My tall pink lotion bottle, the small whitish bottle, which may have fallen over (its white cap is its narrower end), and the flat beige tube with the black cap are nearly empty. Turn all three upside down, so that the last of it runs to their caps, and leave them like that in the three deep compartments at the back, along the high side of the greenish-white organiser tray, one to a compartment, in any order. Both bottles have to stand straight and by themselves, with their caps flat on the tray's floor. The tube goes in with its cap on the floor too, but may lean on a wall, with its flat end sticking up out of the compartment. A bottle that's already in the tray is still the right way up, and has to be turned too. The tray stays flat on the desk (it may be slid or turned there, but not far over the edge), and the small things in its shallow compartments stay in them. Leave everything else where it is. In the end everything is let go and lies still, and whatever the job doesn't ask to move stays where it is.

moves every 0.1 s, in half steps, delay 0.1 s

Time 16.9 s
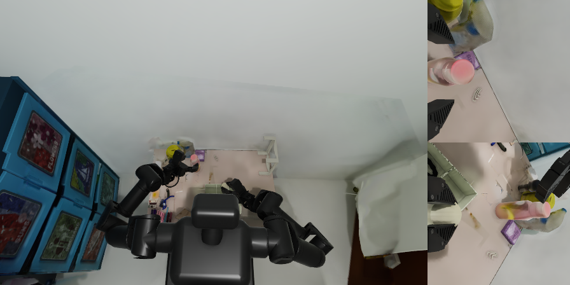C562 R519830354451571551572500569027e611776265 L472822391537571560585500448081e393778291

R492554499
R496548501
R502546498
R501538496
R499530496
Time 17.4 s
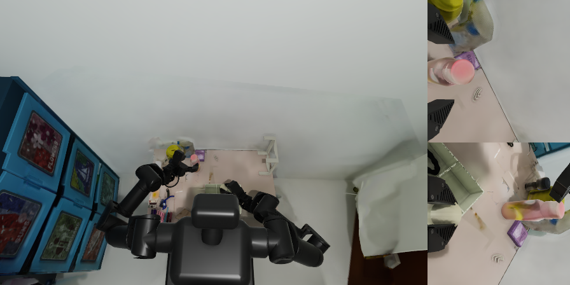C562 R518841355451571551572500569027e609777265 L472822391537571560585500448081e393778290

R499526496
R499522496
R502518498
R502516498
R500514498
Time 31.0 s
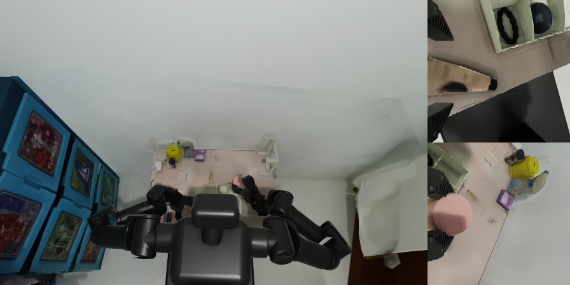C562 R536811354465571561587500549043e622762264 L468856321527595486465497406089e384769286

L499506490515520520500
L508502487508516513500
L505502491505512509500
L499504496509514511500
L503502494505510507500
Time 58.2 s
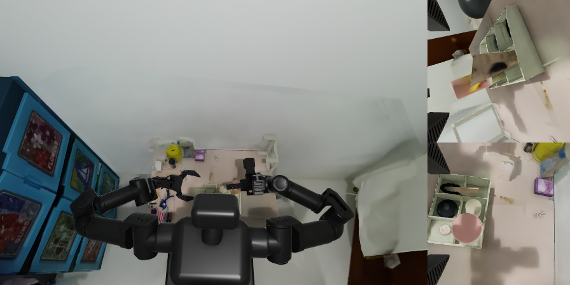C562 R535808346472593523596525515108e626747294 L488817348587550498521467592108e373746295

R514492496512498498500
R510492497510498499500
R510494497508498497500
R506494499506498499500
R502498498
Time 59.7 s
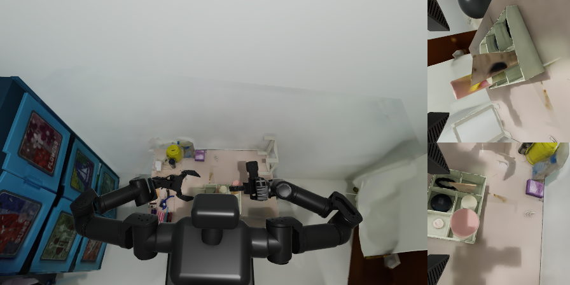C562 R538806346472591531595523519108e630741289 L488817348587550498521467592108e373746295

hold
hold
hold
hold
hold
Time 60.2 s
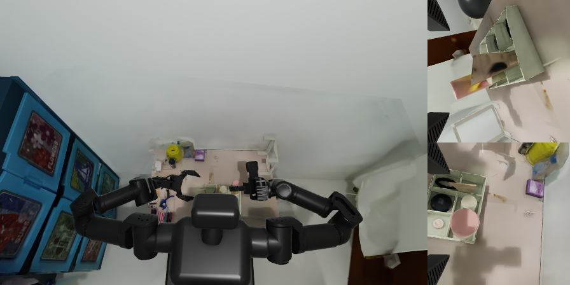C562 R538806346472591531595523519108e630741289 L488817348587550498521467592108e373746295

done
